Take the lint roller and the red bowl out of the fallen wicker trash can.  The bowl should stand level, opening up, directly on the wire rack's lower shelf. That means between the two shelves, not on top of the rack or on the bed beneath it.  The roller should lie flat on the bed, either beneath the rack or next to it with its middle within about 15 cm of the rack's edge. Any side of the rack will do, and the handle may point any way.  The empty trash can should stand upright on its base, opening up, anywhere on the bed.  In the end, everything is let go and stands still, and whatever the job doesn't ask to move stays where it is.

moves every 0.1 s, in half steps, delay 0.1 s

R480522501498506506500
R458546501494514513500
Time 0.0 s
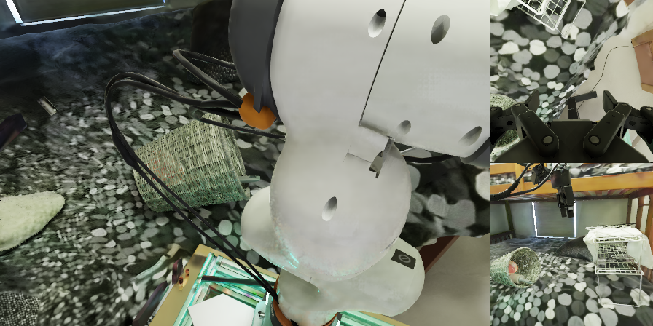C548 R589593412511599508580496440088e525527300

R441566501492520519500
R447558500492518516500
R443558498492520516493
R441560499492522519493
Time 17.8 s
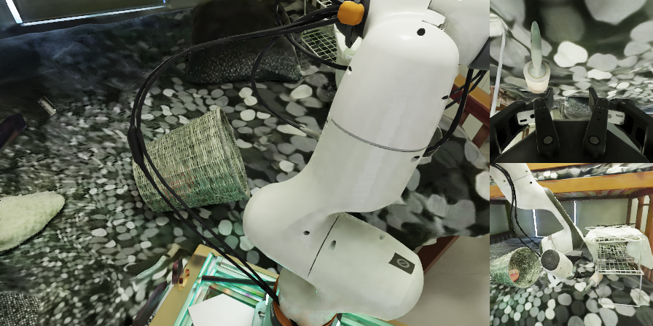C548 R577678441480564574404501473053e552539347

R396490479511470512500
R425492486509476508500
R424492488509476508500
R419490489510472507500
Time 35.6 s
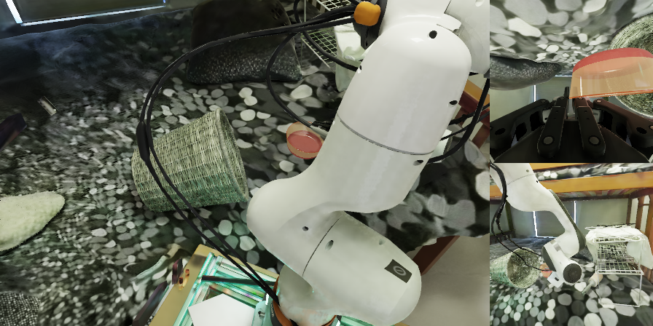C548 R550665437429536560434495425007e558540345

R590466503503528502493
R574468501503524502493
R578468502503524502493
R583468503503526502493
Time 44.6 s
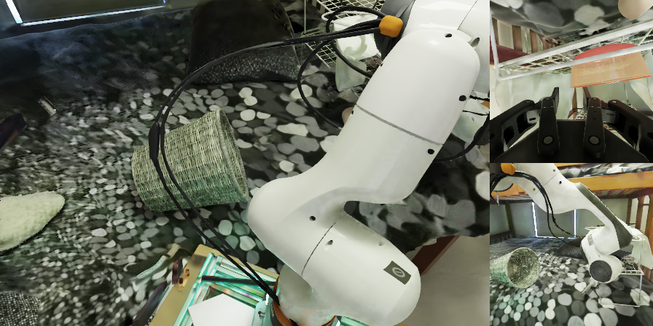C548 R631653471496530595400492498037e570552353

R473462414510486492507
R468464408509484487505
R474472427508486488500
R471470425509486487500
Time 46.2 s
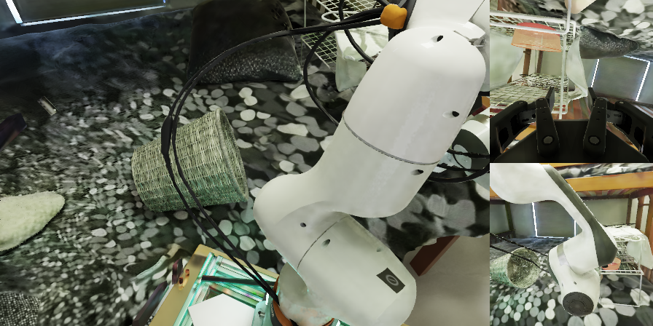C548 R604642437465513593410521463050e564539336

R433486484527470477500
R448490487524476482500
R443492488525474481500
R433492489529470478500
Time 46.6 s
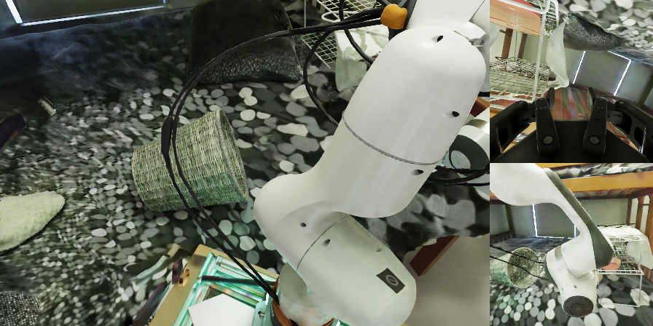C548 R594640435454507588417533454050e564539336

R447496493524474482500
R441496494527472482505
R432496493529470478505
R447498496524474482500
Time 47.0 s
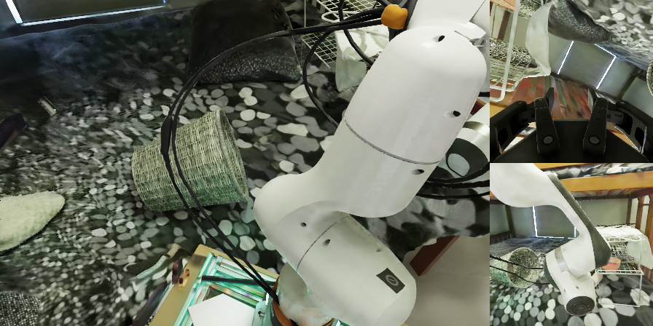C548 R583639433442503582428544447053e565540336

R441498494527472482500
R432496493531468480500
R449496497526474483500
R442498497527472482500
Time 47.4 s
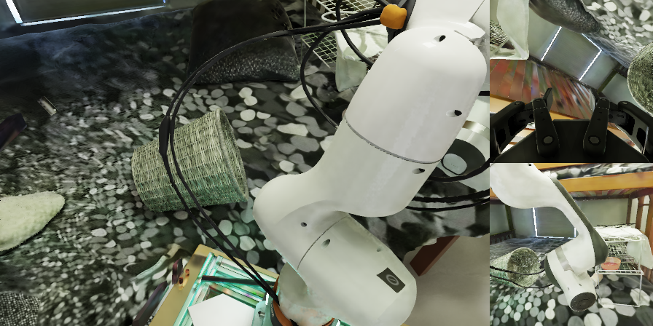C548 R572638430431501573440556443055e564540337

R435496497531470480500
R451496498526474483500
R443494498527472482500
R436492495531468480500
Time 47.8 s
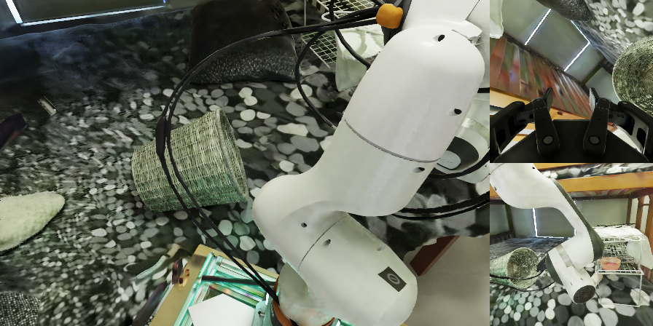C548 R562638428422500563453566442055e563540338

R452492499526474483500
R443490498528472483505
R436488495531468480505
R451488498526474483500
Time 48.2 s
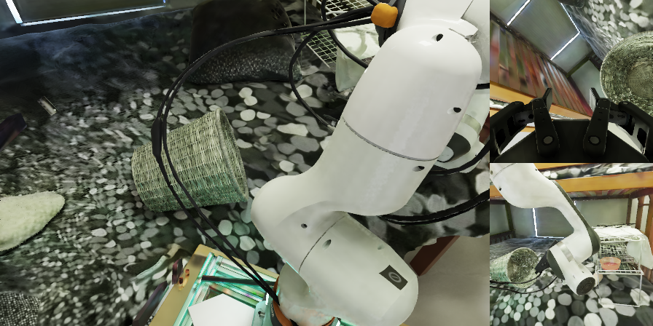C548 R551637427415501552467575443058e562540340

R443486498527470482500
R436484495531468480500
R452484496527474482500
R442484497529472481500
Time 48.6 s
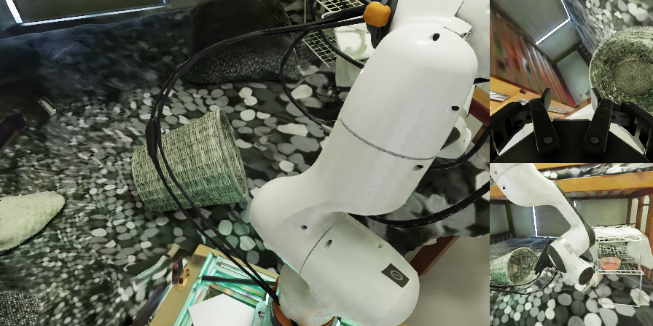C548 R541637425408504539481583448060e560539341

R436484495531468480500
R451488498527474482500
R443488498528472480500
R436490498530470477500
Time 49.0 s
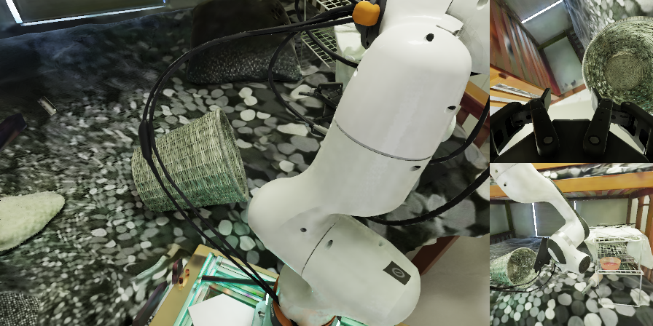C548 R531635423404507526495589456060e556538341

R452494499525476481500
R442492500527472477504
R435492497530470477500
R451494501528476480500
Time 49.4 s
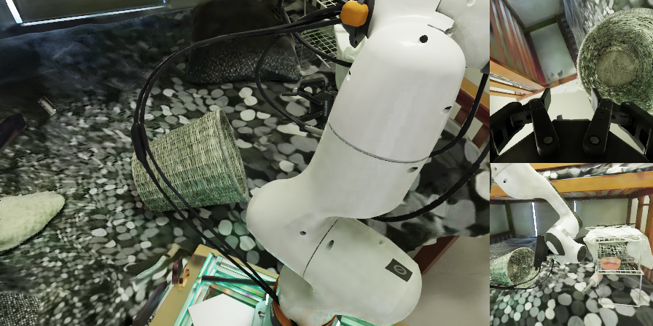C548 R521635421402513514508593465062e552536341

R442494500528474480500
R435496497532470478500
R446498498527474482500
R437504496527474482500
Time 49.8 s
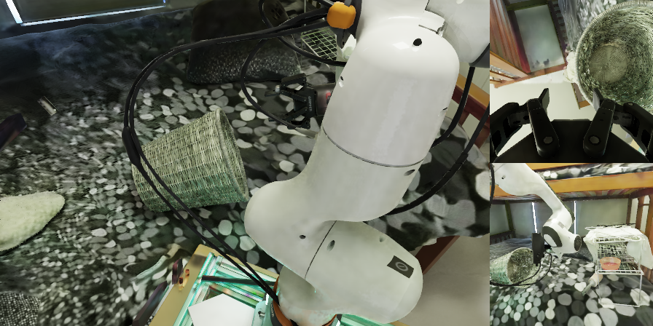C548 R510634419402521502520595477064e547535340

R435510497528474480500
R436514495527474482500
R440516496526478483500
R449516497523480487500
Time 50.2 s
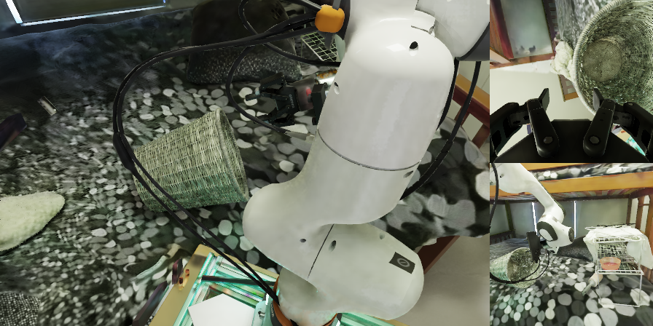C548 R500636417405530492531595489064e543533339

R461514498521484490500
R471512500517488492500
R477510502516490494500
R483508503515492496500
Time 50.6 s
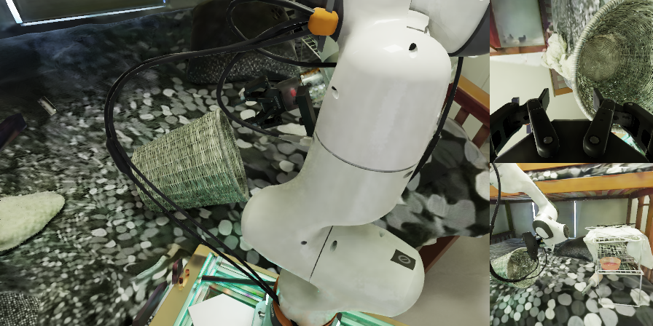C548 R493638416407535487536593497064e540533339

R485506504513492495500
R485504504513492495500
R484504506513492495500
R484504506513492495500
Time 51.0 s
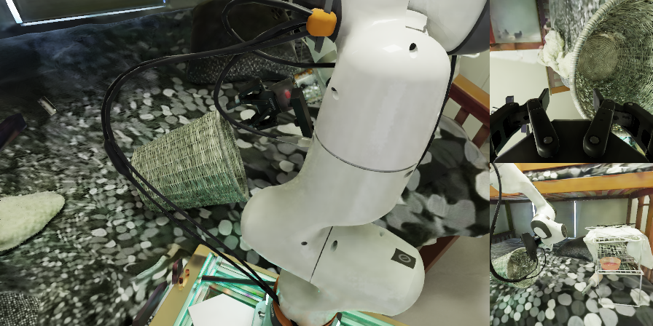C548 R490640415408537485538593500064e539533339

R490502508512494496500
R494500508511494498500
R499498509510496499500
R502496508510496499500
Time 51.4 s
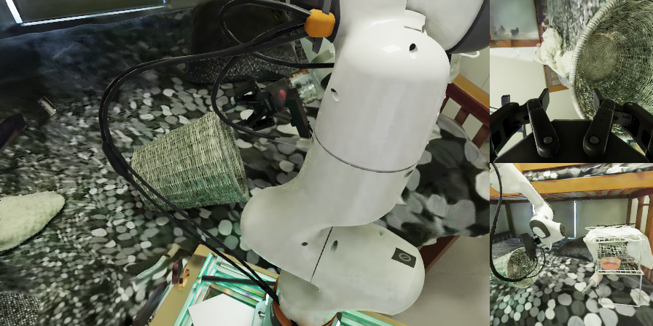C548 R488641415409539484539592502064e538533339

R502496511510498499500
R502496511510498499500
R502496508507498500500
R502496508
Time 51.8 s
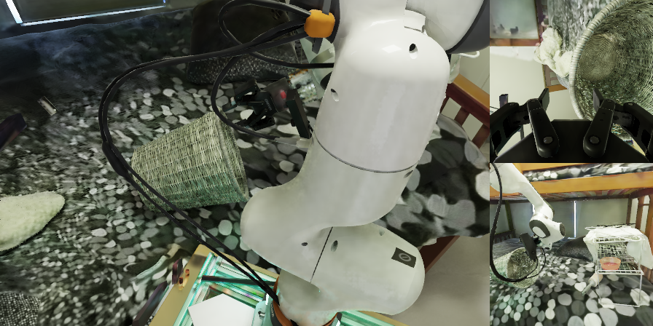C548 R488641415410539484539592505064e538533339

R503496507
R503496507
R503498507
hold
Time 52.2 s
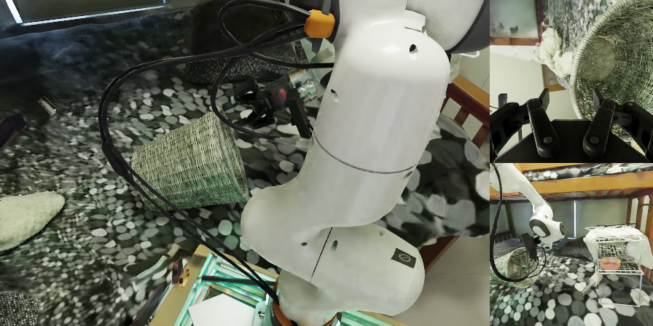C548 R488640415410540484539592507064e538533338

hold
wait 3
R481510497
R466516494
R457520493
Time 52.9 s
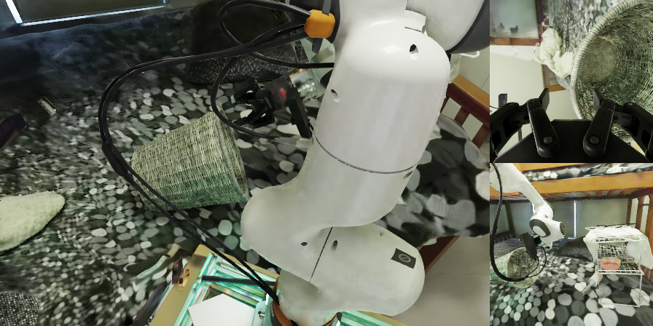C548 R488640416410540484539592507064e538533339

R463518494
R465518495
R469516496
R471514497
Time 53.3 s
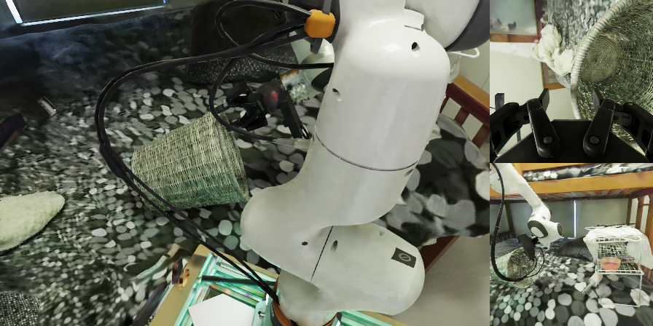C548 R483642414410540482539592508064e537533340

R471514497
R472514498
R472514498501504503500
R472514498
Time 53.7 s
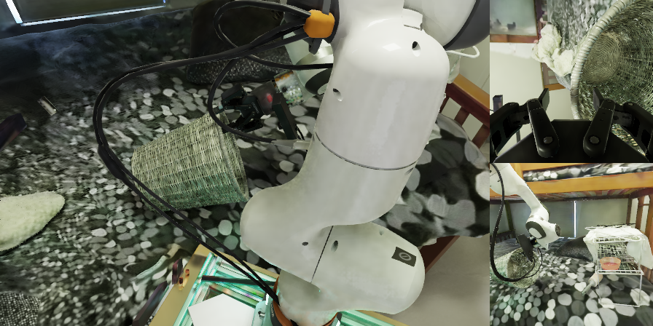C548 R480644414410540482540592507064e537533340

R477512499
R481510499
R486508500
R490506501501504503460
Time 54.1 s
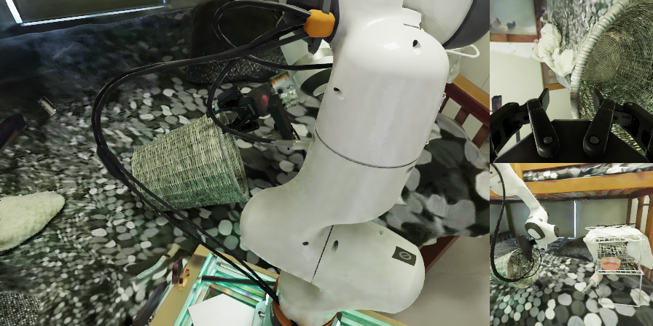C548 R478645414410540482539592507064e537534341

R493504500501504503460
R497502501500502500460
R500502500500502500460
R502500501500500500460
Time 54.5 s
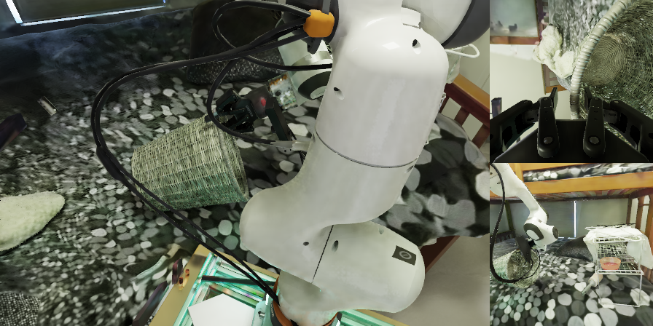C548 R476645414409539483538592507036e536534341

R503498499500500500469
R503498499500500500479
R502496501500500500486
R500496500500500500486
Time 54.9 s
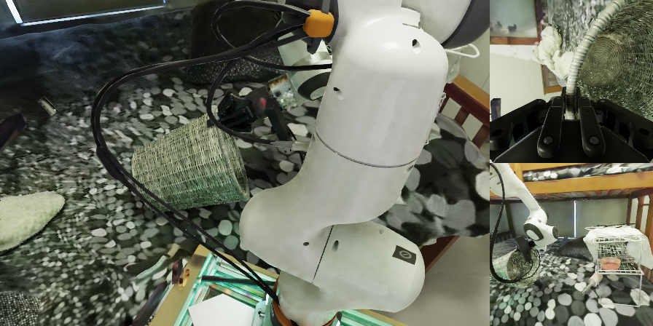C548 R477646414409539484539592507014e536533341

R500496500500500500486
R500496500
R500496500
R500496500
R500496500
R500496500
R500496500
R500496500
R500496500
R500496500
R500496500
R500496500
R500496500
hold
R504472501502500487490
R508446503505500472490
R512424503507500457490
R515412503508500445490
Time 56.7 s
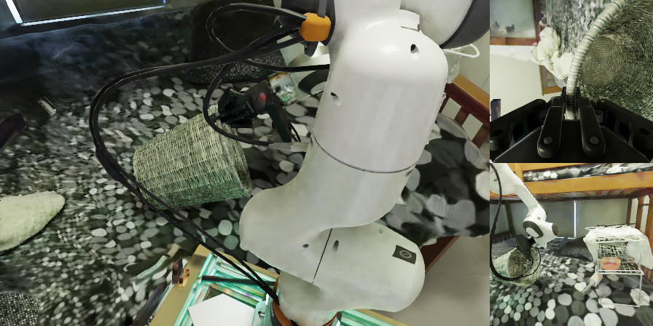C548 R477642415411544484543590508014e534532336

R516408501509500441490
R516412501510502439490
R518426505509502441490
R520436509510504442490
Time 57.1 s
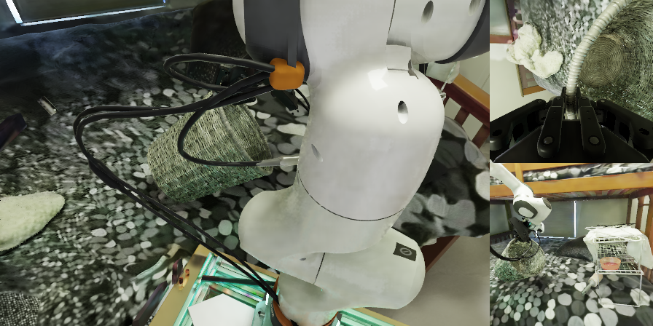C548 R479628415426566486564575513014e525528319

R522452515509504443490
R523464520509504443490
R523482523511504445490
R521496526511502445490
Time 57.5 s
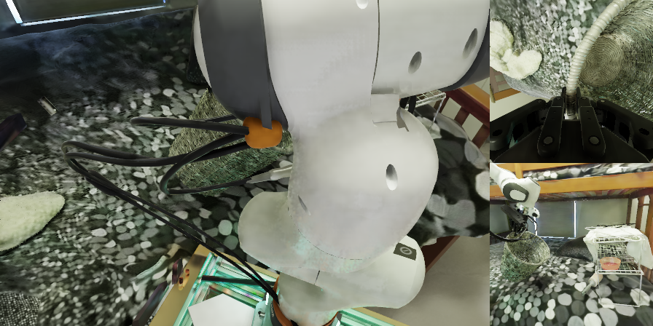C548 R481619414446584489582555516014e519527307

R521512526511502445490
R522524529511502445490
R523538530512502446490
R524546533512502446490
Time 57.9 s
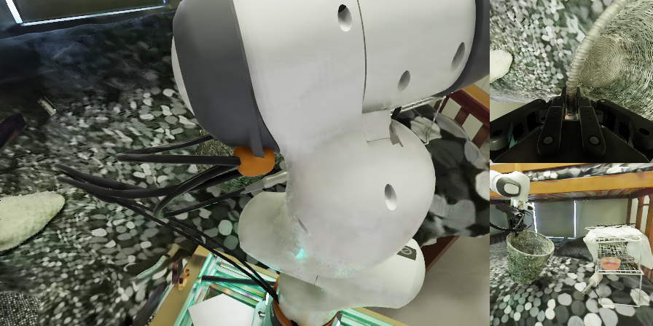C548 R483621415471595493594530518014e516528304

R524562533514502447490
R522572532513502451490
R517566528511500462490
R513560528507500471490
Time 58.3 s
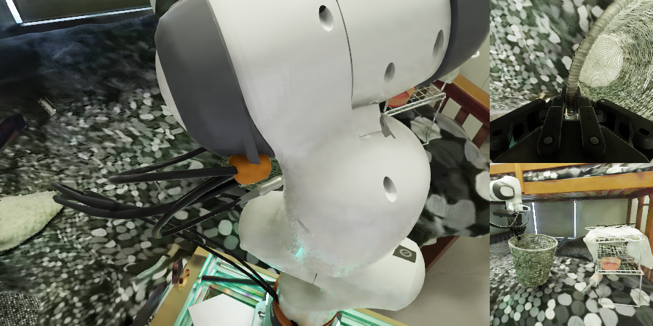C548 R486629416496600498598504518014e513529305

R512552529508500477490
R509546530508500481490
R505540528507498483490
R504534527506498487490
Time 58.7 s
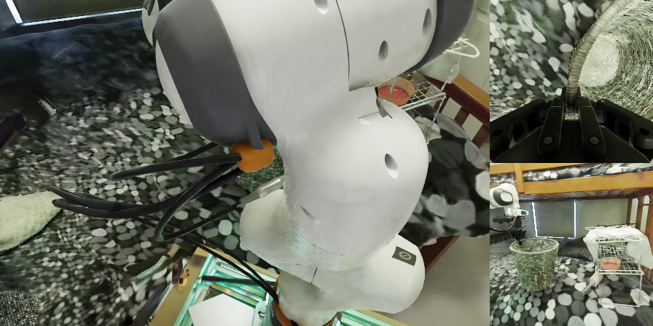C548 R488636417508600500598492517014e513529308

R499524526507498490490
R499522526506498492490
R498520525506496494490
R498522525506496494490
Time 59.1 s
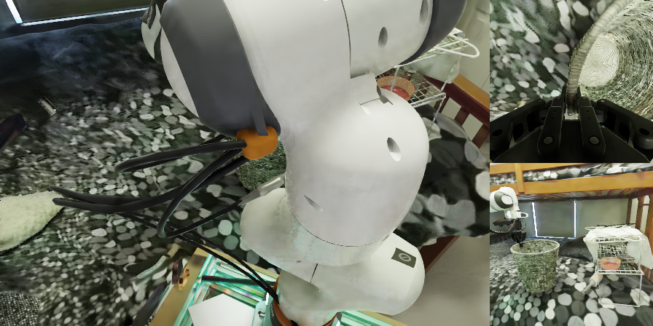C548 R488640417513599500598487517014e513529311

R498524525506496494490
R497518522506496494490
R494512523505496496490
R494508523506498499490
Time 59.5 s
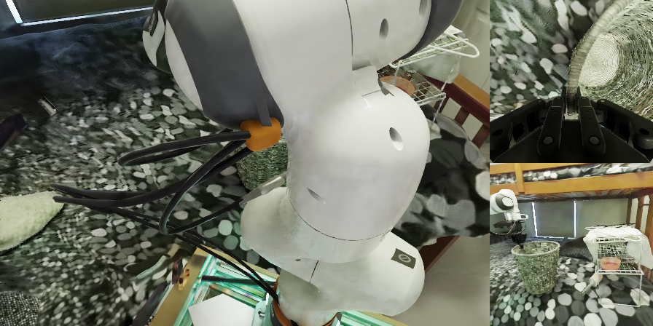C548 R489642417515599500597485517014e514528313

R494504523506498499490
R494504523506496499490
R494504523506496499490
R495502518
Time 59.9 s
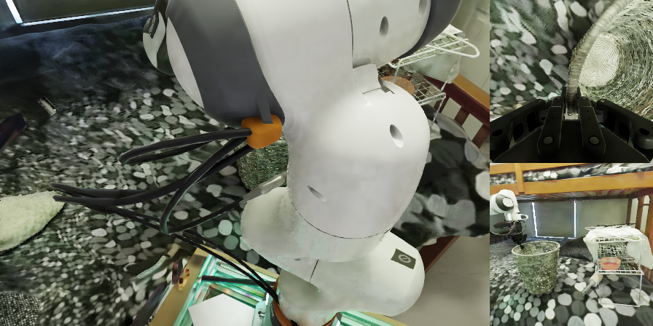C548 R489643418516599502597484517014e514528313

R496500514
R496498509
R497496505
R498496503
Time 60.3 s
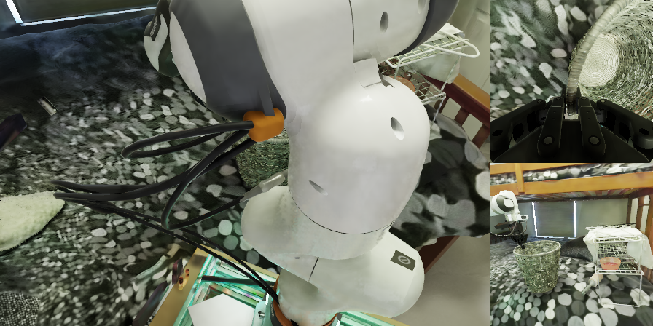C548 R488643420516599503597484518014e514528315

hold
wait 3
R502506497
R501512498
R501516498
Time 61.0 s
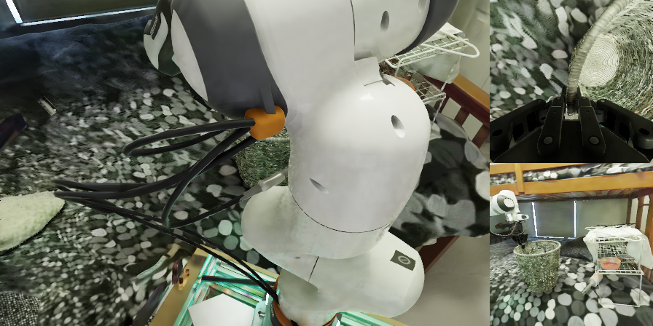C548 R488643420516599503597484518014e514528315

R501520498
R501522498
R500524500
R501526498
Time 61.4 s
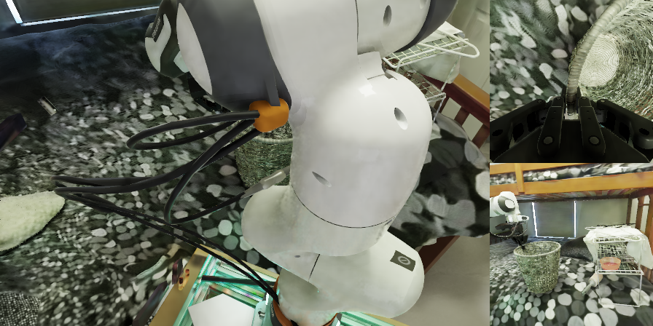C548 R488645420516599503597484518014e515528317

R501528498
R502528497
R503530495
R500500500
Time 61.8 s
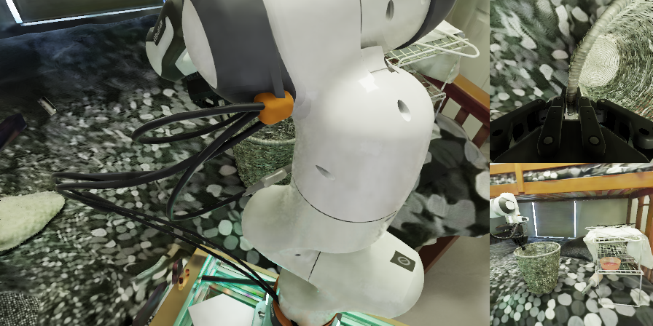C548 R487646421516599503597483518014e516529318

hold
hold
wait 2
R498500499500500500540
R498500499500500500540
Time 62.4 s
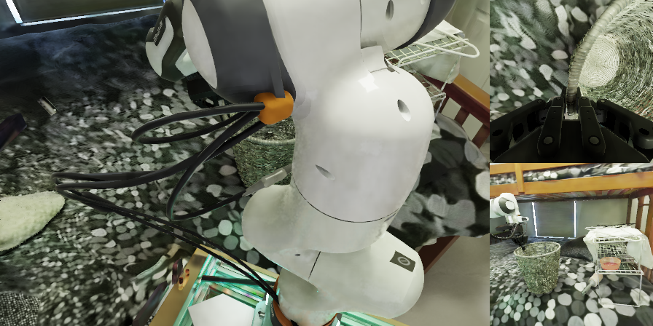C548 R487646421516599503597483518015e516529318

R498500499500500500540
R501502496500500500537
R502504494498500499527
R502506494498500499518
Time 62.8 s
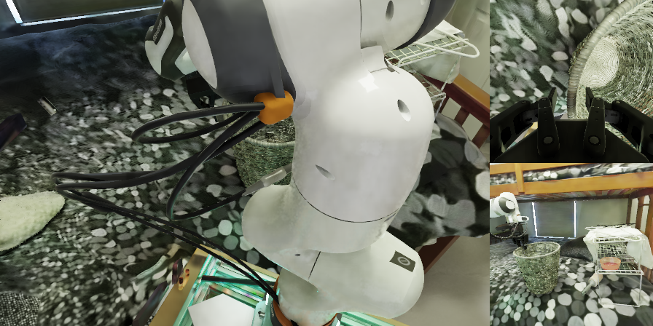C548 R487646421516599504597483518049e516529318

R502506494498500499508
R502506494
R502506494
R501504496
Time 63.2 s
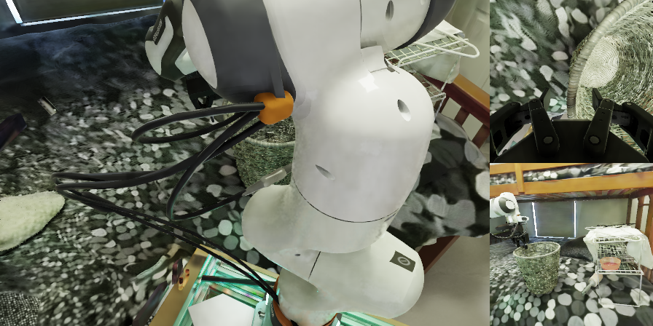C548 R487646421516599504597483518062e516529318

R499502497
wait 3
R494468498
R489434498
R487398498502500501509
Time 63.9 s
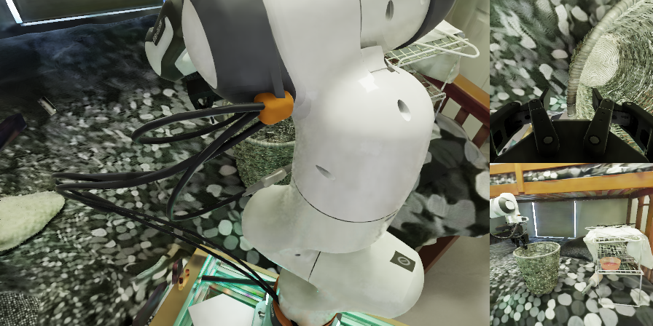C548 R487646420517599503597483518062e515529318

R486372500502500501509
R491356499503498502524
R494352498503496502517
R497392498502496504514
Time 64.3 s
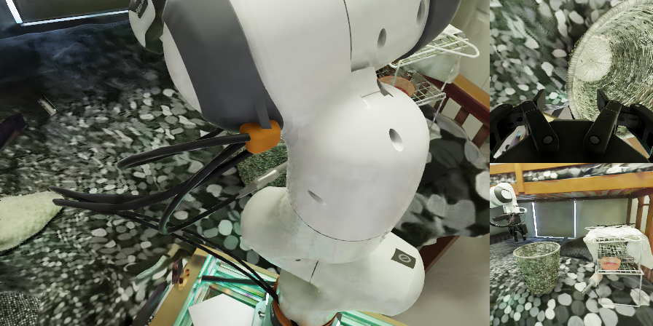C548 R486630421518598503597482516079e513529311

R498434496499496504505
R498470496
R498488496497498505500
R497492498498498506500
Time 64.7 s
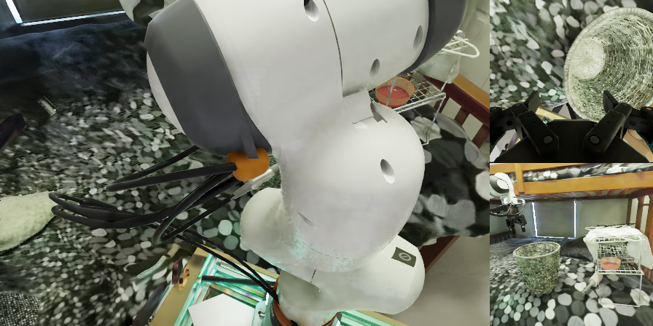C548 R486620420519598504597481517088e511529307

R497492498498498506500
R497492501
R498492499
R498494499
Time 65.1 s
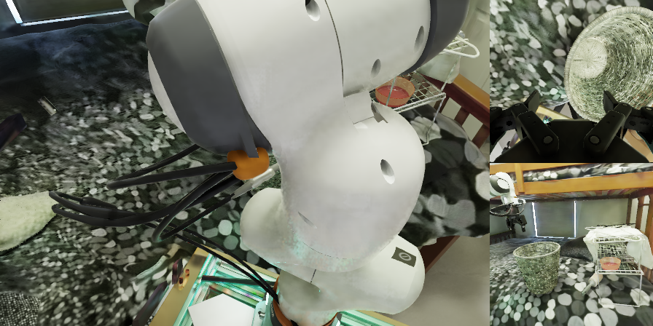C548 R485620420517599503597483517088e511529307

R498496499
hold
hold
hold
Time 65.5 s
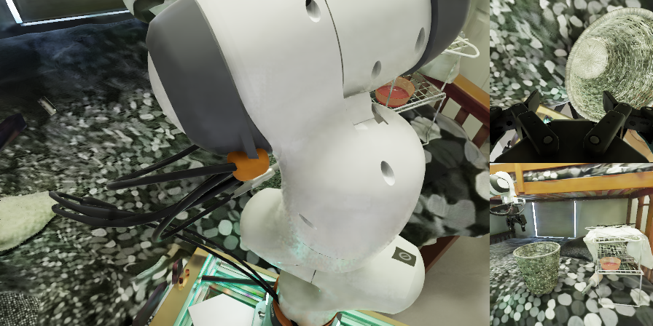C548 R485619420516599503597484518088e511529306

hold
hold
hold
hold
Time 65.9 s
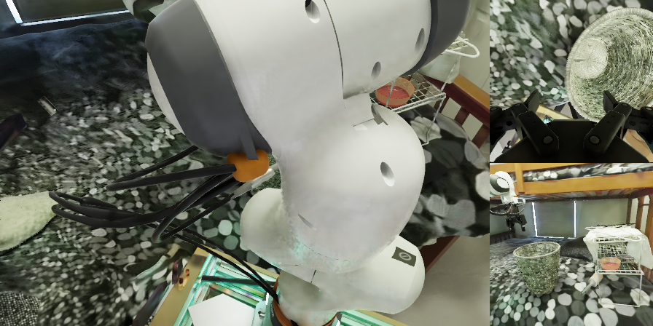C548 R485619420516599503597484518088e511529306

hold
hold
hold
hold
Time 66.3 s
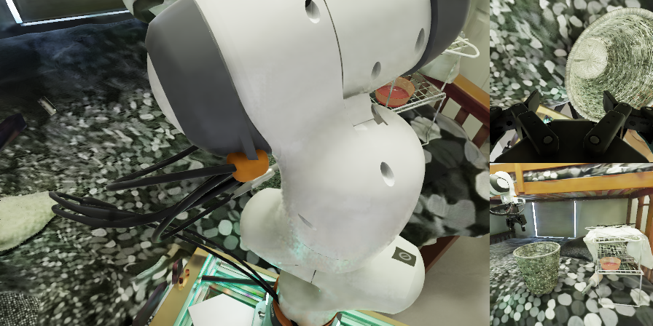C548 R485619420516599503597484518088e511529306

hold
hold
hold
hold
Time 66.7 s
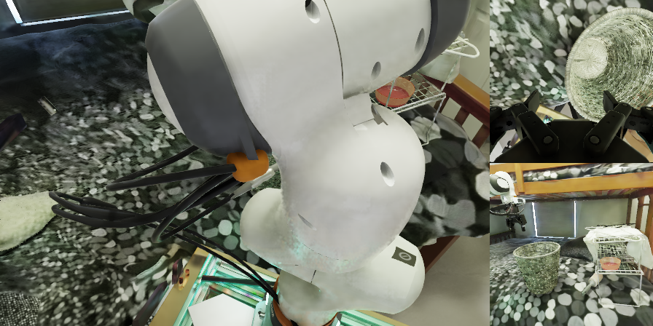C548 R485619420516599503597484518088e511529306

done
